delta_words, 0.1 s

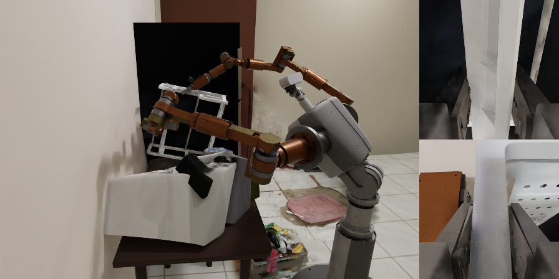R -138 333 1662, -85 52 -3, 1 7 100, 16. L -237 470 1668, 2 1 100, -97 -22 3, 16. Base. Camera 779, 0 34 94, 100 0 0

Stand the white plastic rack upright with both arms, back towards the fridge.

R right 26 up 13 near 1 tipleft 6 close 16 L right 12 up 25 near 1 tipleft 6 close 16
